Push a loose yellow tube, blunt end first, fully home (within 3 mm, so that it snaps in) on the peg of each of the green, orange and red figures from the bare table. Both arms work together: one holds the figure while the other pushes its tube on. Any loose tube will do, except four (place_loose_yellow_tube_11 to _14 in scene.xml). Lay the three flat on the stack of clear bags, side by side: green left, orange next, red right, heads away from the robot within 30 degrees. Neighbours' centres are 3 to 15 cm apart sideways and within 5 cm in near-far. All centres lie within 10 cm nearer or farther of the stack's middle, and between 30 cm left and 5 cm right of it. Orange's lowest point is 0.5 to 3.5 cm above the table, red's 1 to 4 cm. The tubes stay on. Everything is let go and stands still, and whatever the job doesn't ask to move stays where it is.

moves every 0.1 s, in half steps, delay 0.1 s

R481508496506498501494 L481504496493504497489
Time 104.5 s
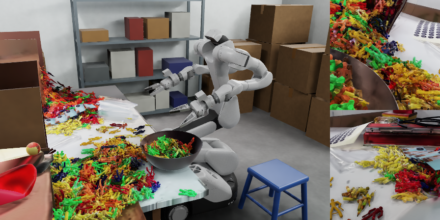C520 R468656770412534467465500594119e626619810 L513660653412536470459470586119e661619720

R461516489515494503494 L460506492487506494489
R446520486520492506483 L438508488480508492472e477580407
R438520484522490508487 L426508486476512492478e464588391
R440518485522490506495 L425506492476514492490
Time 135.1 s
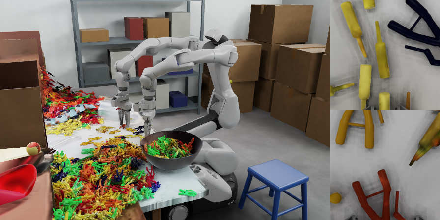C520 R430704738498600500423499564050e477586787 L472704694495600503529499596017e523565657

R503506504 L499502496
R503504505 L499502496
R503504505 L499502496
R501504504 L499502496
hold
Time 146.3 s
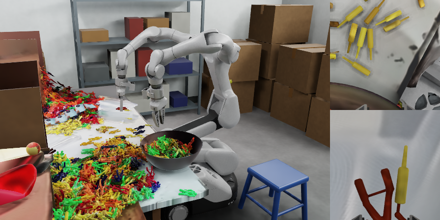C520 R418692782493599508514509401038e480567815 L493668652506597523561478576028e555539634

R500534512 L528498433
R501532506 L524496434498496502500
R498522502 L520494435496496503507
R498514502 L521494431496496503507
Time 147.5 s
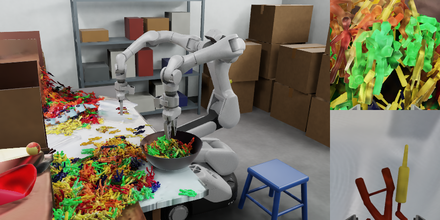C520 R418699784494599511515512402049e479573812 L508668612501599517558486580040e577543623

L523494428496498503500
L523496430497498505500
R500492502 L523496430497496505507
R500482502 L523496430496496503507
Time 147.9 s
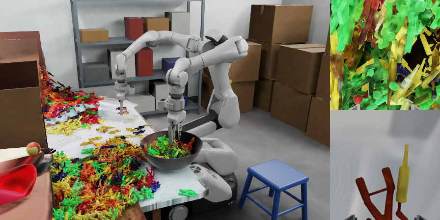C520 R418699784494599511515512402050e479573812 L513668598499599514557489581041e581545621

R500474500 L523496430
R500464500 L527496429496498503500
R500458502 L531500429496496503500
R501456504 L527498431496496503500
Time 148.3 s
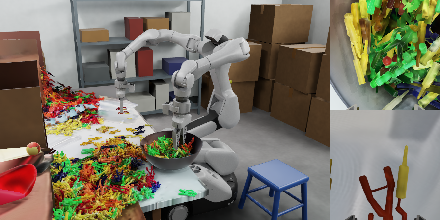C520 R418694784494599511516512402050e479570813 L518668584497599512556492582046e583547620

R503452504 L527498429496496501507
R505446503 L531500429496498501507
R503444504 L529500431496498501500
R501464504 L527506431496496501500
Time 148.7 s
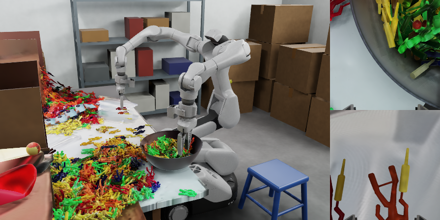C520 R419685784494599511516512402050e480565815 L523667571495599509555495583051e583550619

R498486502 L531514431496496501500
R501496504 L529514441
L526526448498498500500
L524540446496498501500
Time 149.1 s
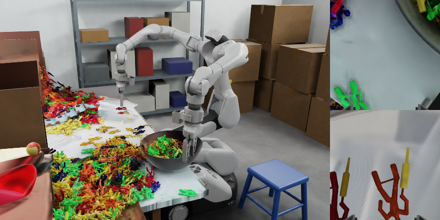C520 R419682784494599511516512402050e481563815 L528669558493600507554498584052e579554619

L522538455
L521548463496498501500
L520558466
L518558470498496500500
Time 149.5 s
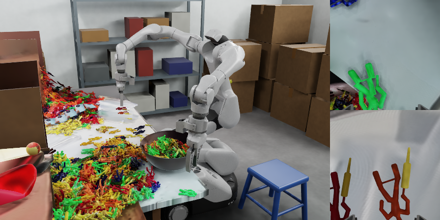C520 R419682785494599511515512402050e481562816 L530677549491600504553502585052e574561618

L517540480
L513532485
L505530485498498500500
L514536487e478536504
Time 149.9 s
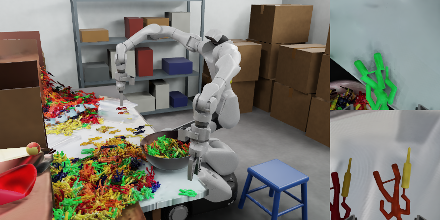C520 R419682785494599511515512402050e481562816 L533685544490599502552503586052e568569618

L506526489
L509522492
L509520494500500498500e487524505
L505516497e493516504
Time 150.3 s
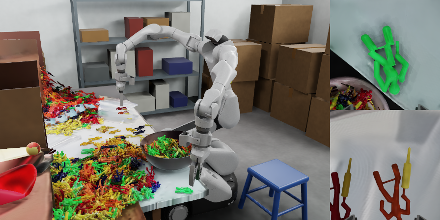C520 R419682785494599511515512402050e481562816 L533689542489599502551504586052e564577619

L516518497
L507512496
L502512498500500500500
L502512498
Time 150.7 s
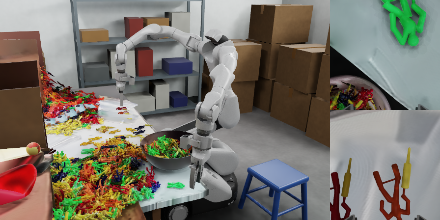C520 R419682785494599511515512402050e481562816 L534692541490599501551504586052e562581620

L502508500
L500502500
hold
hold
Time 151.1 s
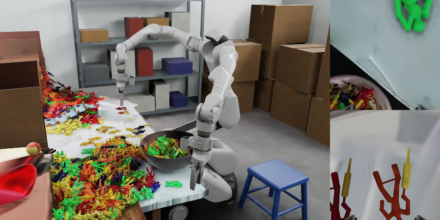C520 R419682785494599511515512402050e481562816 L535693541490599500551505586052e561584620

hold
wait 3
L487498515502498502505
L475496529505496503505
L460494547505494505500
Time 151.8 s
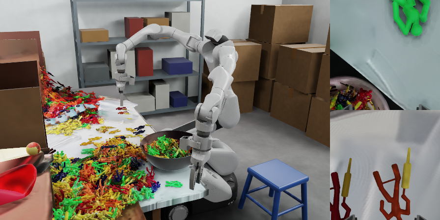C520 R419682785494599511515512402050e481562816 L533694543490599502550503586054e561582620

L454488548504492507500e564414481
L448482547506492509500
L466486525503496505500
L479498516503496504500
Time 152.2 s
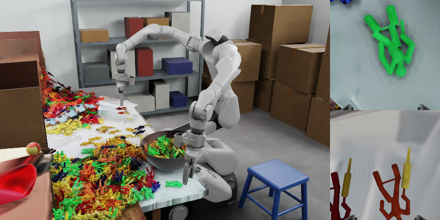C520 R419682785494599511515512402050e481562816 L526693552487599505547501588056e569570618

L483506520
L483506520502496502500
L487504517
L488504513502496502500
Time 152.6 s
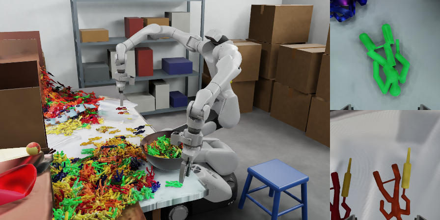C520 R419682785494599511515512402050e481562816 L522694555486599507546501589056e570569617

L490504510
L494504509
L492504510502498502500
L493502507
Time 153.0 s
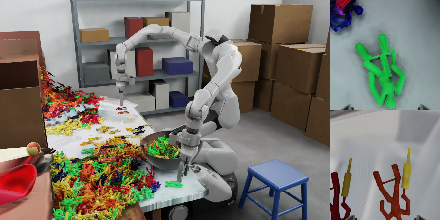C520 R419682785494599511515512402050e481562816 L520694558485599508544500590056e570568617

L495502507
L495502507
hold
hold
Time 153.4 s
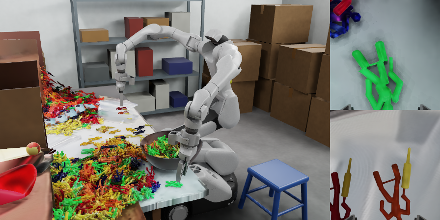C520 R419682785494599511515512402050e481562816 L519695559484598508544499590056e570568617

hold
hold
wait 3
L485512507
L474524511
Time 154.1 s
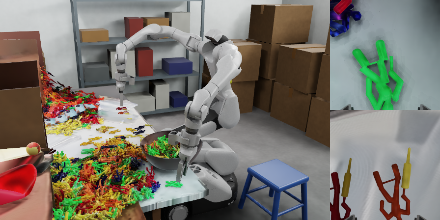C520 R419682785494599511515512402050e481562816 L519695559484598508544500590056e570569618

L474526511500498500500
L482524510
L489514506
L495514503
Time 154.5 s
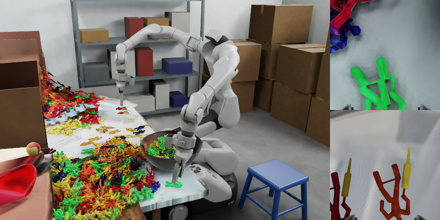C520 R419682785494599511515512402050e481562816 L515699561484598508543500590056e566571618

L498516498
L498516500
L498514500
L496512501
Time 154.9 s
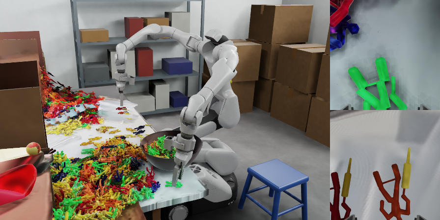C520 R419682785494599511515512402050e481562816 L514702561484598508542499591056e564573619

L496512501
L496512501
L496508501
L498504500
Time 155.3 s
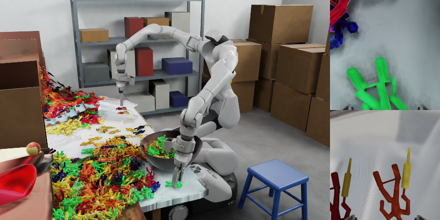C520 R419682785494599511515512402050e481562816 L514704561484598508542499591056e563575619

L496502501
L496500501
L496500501
L496500501
L496500501
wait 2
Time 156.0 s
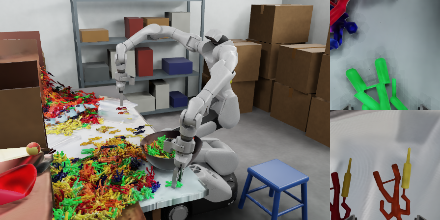C520 R419682785494599511515512402050e481562816 L514705561484598508543500590056e563575619

hold
L500500500500500500494
L500500500500500500494
L500500500500500500488
L500500500500500500488
L500500500500500500488
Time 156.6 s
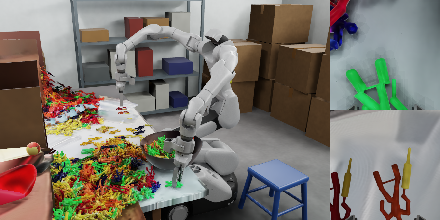C520 R419682785494599511515512402050e481562816 L514705561484598508543500590042e563575619

L500500500500500500488
L500500500500500500488
L500500500500500500494
L500500500500500500494
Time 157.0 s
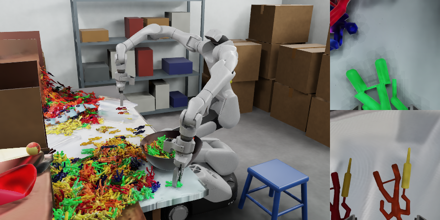C520 R419682785494599511515512402050e481562816 L514705561484598508543500590038e563575619

L500488500500500500494
L500476500500500500504
L499450496496500493500
L495432495495500485500
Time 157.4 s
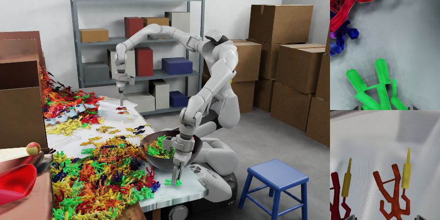C520 R419682785494599511515512402050e481562816 L514701561485598508543499590038e564573619

L482412500493500485500
L482408503491502485500
L484404511491500487500
L485402515493500487500
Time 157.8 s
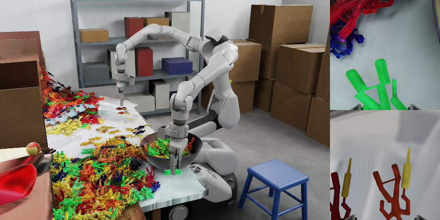C520 R419682785494599511515512402050e481562816 L512686562495600504543499590038e562563621

L489438508496500493500
L492474500
L504496497
L505498497
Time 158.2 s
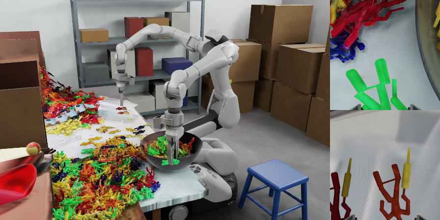C520 R419682785494599511515512402050e481562816 L510676564499600502543499590038e561556623

L507498496
L507500496
L504500497
hold
hold
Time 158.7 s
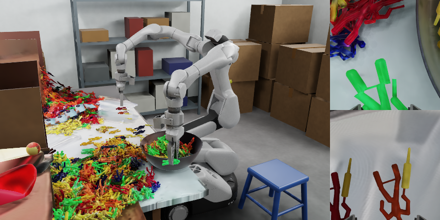C520 R419682785494599511515512402050e481562816 L510676564500600502543499590038e561556623

hold
hold
R503502495500492500500 L493488518500508500500
R504502491498484498500 L488474533500516500500
R506500487498482498500 L479462549502522502500
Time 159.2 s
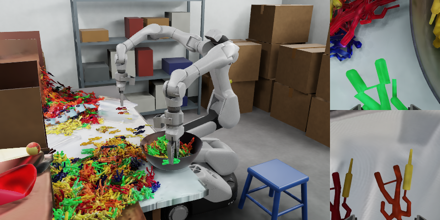C520 R419682785494599511519512403050e481562816 L510675566500600502546498589038e562555623

R506500491498486498500 L477460558504524501500
R506500491498488498500 L476464556502522502500
R502500491498488498500 L479476559502518502500
R502500489498488498500 L481486567503516504500
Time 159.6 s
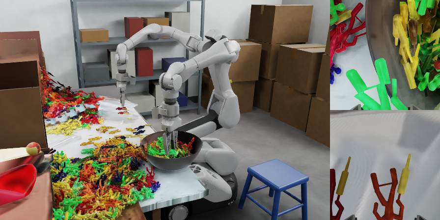C520 R420682783494599509529510405050e481562816 L507669577501600503559497581038e566548624

R504500491500488498500 L484492562502514502500
R505502493500488498500 L484494564500514502500e510476508
R506502491498486498500 L483498569500514502500
R506504491498488498500 L477492572503514504500
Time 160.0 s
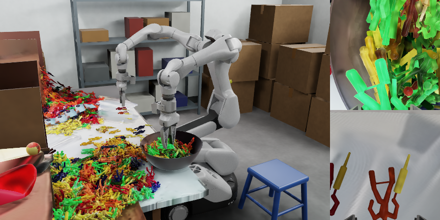C520 R420682782494600507537509408050e481563815 L504668590501600504567496574038e569544624

R507504493498488498500 L479494571502514502500
R504502491500486498500 L480496573502514502500
R506502491500488498500 L482496573502514502500
R506502491500488498500 L483498571502514502500
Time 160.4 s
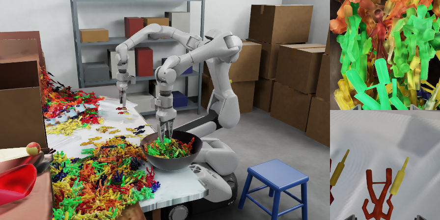C520 R421682780494600506545508411050e481563816 L501668603501600505575496566038e570541626

R506502491498486498500 L482498575502514502500
R507504493498488498500 L484498573502512502500
R509504492498488498505 L483498571502512502500
R506502491498488498505e500490492 L484498573502514502500
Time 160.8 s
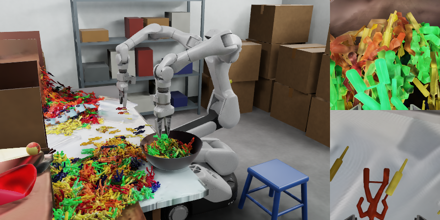C520 R422682779495600505553507415051e481563816 L497668617500600506581496559038e569539627

R506500491498488498500e500488490 L486500572502514500500
R498496488500486500500 L488500572502514500500
R500498490500486500500 L488502574502514500500
R502500489498488498500 L488502572502514500500
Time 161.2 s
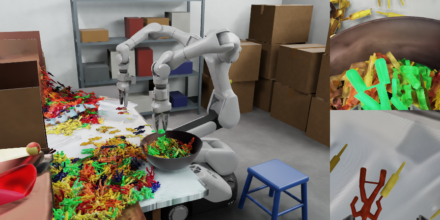C520 R423682778495600504560506420054e481561815 L494667631500600507586496551038e566537629

R504500489498488498500 L490502571502514500500
R504500491498488498500 L488502574502514500500e479504506
R506502491498488498500 L489504569502512500500e479506506
R504500489498488500500e501486496 L495510566502512498500
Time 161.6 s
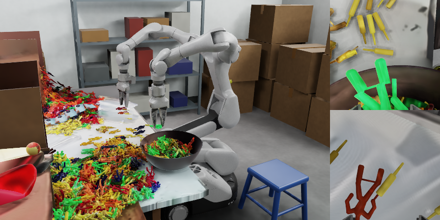C520 R425683777497600502566504425054e481561815 L490667645500600508591496542038e561536632

R502498487498486500500e501484494 L490506573504514499500
R498496488498486500500 L490504571502514500500
R500498490498486500500 L487508570502514500500
R500500492498486500500 L483512571502514500500
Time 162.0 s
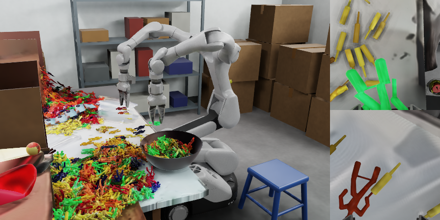C520 R425683775497600501573503432054e482559815 L488667659501600510594496533038e556536635

R500500492498488500500 L485512566502512500500
R502500491498488500500 L480516565502510500500e460520516
R502500491498488500500 L476520566502510500500e457526519
R502500491498488500500 L483526556502510498500
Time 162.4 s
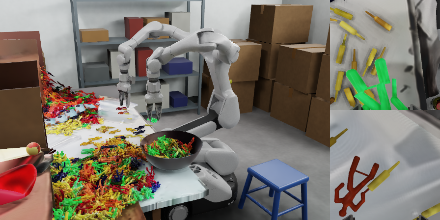C520 R426683774497600500579502438054e482559816 L483669672501599511597496524038e549538639

R501500494498488500500 L477528558502510500500
R503500493498488498500 L470528563502508500500
R502500491498488498500 L474528562502508500500
R502500491498486500500 L473530560502510500500
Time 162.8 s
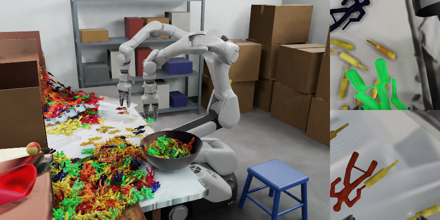C520 R427683773498600498583501445054e482558816 L477674683502599511598496518038e540542645

R502500491498486500500 L472530565502510500500
R502500491498488500500 L472528563502510500500
R500500492498488500500 L470528563502510500500e461540532
R502500491498486500500 L468530563502510502500e462542534
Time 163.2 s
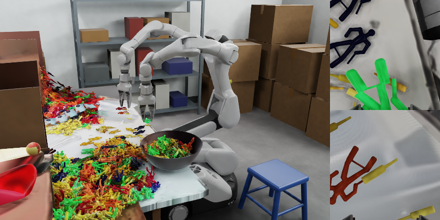C520 R428683771498600497588500452054e483557817 L471679695502599512599497511038e532547652

R503500493498488500500 L476534556502508500500
R502500491498488500500 L473530558502508500500
R502500491498486500500 L468528563502510500500
R502500491498488500500 L472528563502510500500
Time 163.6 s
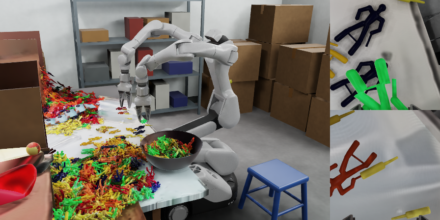C520 R429683770498600496592500460054e483557817 L465684706502599513600497506038e525554660

R502500491498488500500 L472528565502510502500
R503500493498486500500 L470530565500510502500
R503500493498486500500 L472528563502510500500
R502500491498488500500 L472526565502510500500e480548555
